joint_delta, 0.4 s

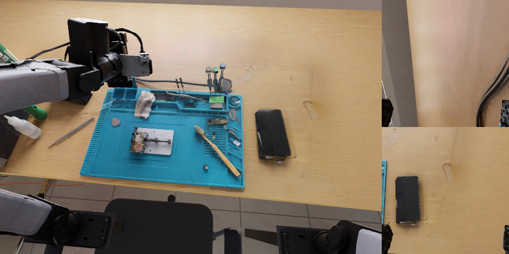R joints -14 76 99 -85 -7 -12, 270 -354 309, 47 1 -88, 0 -100 -2, 94. L joints -14 95 54 5 -11 81, 455 225 127, 81 -3 -58, -58 0 -81, 93. Camera 31 -9 557, 43 6 -90, 7 -100 -3

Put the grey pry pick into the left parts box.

L509546626198527476497
